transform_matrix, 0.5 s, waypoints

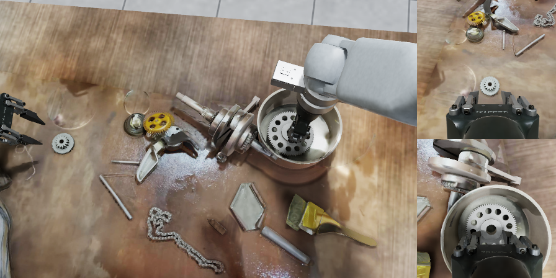R 517 -133 36, 1 6 -100, 99 -17 0, 42. L 406 401 68, 9 -50 -86, -98 -18 0, 44. Camera 99 -18 1032, 35 6 -94, 18 -98 0
right matrix: 0.167 0.986 0.007 0.517 0.984 -0.167 0.056 -0.133 0.056 -0.002 -0.998 0.036; gripper: 0.042
left matrix: 0.153 -0.984 0.086 0.406 -0.850 -0.176 -0.497 0.401 0.505 0.003 -0.863 0.068; gripper: 0.044

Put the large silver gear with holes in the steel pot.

right matrix: 0.172 0.985 0.012 0.518 0.984 -0.172 0.053 -0.137 0.054 0.003 -0.999 0.036; gripper: 0.058
left matrix: 0.156 -0.984 0.084 0.405 -0.850 -0.177 -0.496 0.399 0.503 0.006 -0.864 0.063
